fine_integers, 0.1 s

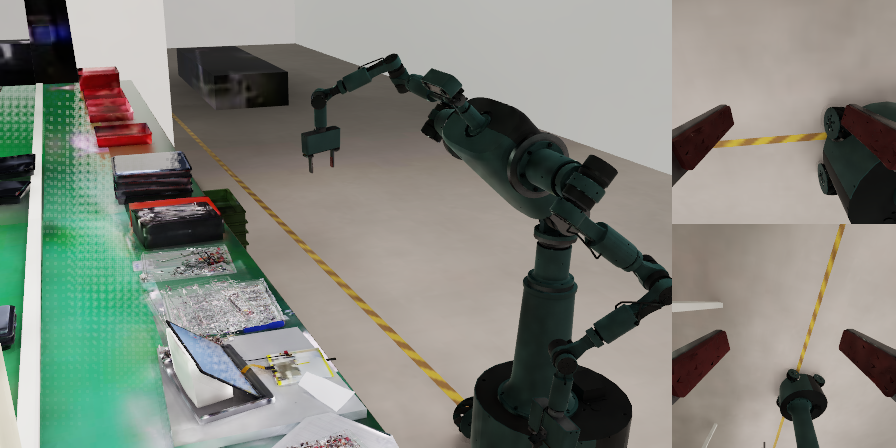R 525 -852 133, -5 -10 -99, -95 -30 7, 86. L 302 420 -323, 11 2 -99, 0 -100 -2, 86. Base. Camera 1252 1717 875, -27 -90 -34, -96 29 0
52507,-85163,13294,24526,-17838,352,8600,30224,42027,-32340,-31165,94,-1751,8600,0,0,0

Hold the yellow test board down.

57142,-81410,15052,24970,-18170,343,8600,30241,42021,-32337,-31163,89,-1766,8600,0,0,7
